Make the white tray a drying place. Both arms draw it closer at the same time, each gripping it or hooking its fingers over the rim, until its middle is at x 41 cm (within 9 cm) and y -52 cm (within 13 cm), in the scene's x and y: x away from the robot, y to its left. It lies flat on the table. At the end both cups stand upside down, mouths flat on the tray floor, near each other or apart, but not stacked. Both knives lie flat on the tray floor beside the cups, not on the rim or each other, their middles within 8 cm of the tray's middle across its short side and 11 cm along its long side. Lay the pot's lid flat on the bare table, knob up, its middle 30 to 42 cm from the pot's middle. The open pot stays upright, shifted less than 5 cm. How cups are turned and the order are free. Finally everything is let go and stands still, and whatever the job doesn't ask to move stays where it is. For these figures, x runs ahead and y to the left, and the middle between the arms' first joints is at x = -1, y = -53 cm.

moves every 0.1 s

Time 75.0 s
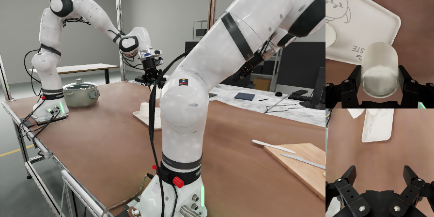C519 R582544496432571519567549557088e570473381 L489567526526594478578466447061e365457554

R522522465498491487500 L508523484511504511490
R526526460498491486500 L508526482512504512490
R519521467498492489500 L509520486510503509490
R520521466498493488500 L510521485510503510490
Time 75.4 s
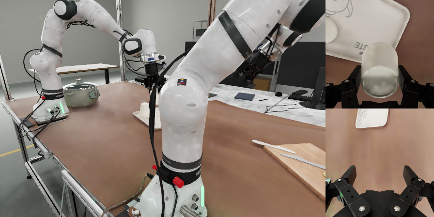C519 R589550488438577515568542560088e569471379 L489573520515598485579479443061e372461551

R523523466498492487500 L510523486512503511490
R527526463498491485500 L509526485514503513490
R520521470498493488500 L511520488511503509490
R521522469498493487500 L512526492509502506490
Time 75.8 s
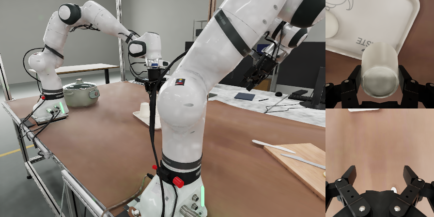C519 R597555481446583512569536563088e567469377 L489579514504600493579492439061e379467548

R523525467498492486500 L511532498507502504490
R527528463498491484500 L509539503507501504490
R519522469498492488500 L507530504506501503490
R520522468498492488500 L507529504506501502490
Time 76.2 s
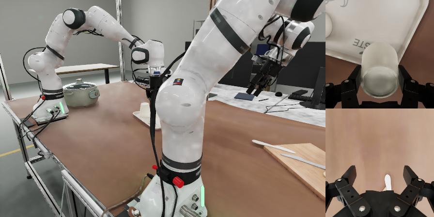C519 R604561473455589509570528566088e564467375 L489589513500600495579497439061e384473546

R522523467498492487500 L508527504505501500490
R527527464498491485500 L508529505505501499490
R520521470497492488500 L508523505504501499490
R520522469497492488460 L508521504504501499490
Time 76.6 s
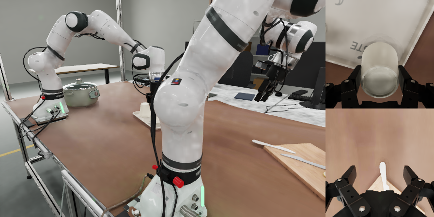C519 R611567466465593507569521569087e562465373 L489597513499600496579498439061e387476546

R521522468497491487460 L508518504504501499490
R525526465497490485461 L508517504504501498490
R518520470497492488478 L508513504504501498490
R519521469497492488493 L508508504505501498490
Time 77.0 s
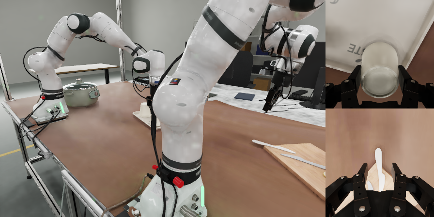C519 R619573459475597504568514572048e561464372 L489601513499600496579498439061e389478545

R521522468497491487500 L507505504505501498490
R525526465497490485500 L507502504505501498490
R517520470497492489500 L507501504504501498490
R515524472497492489500 L507501504504501499490
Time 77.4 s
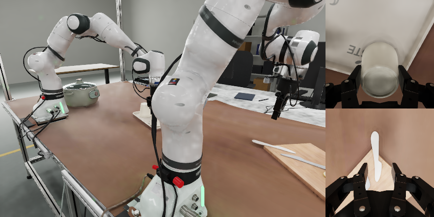C519 R626580452486599503565507575048e560463371 L490601513500600497579499438061e389479545

R515528473497491488500 L506501503503501499490
R518534472497491486500 L504502502
R511527477497492490500 L502502501
R505530483497494494500
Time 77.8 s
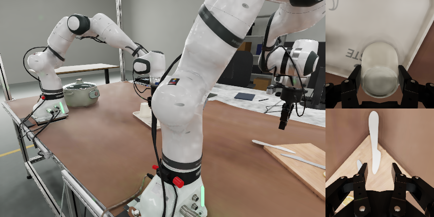C519 R632589445497600501562501578048e560463370 L492602514501600499578499438061e389480544

R502531490497495496500
R501533495498495498500
R500535499499496499500 L498499501
R499532502 L498499500
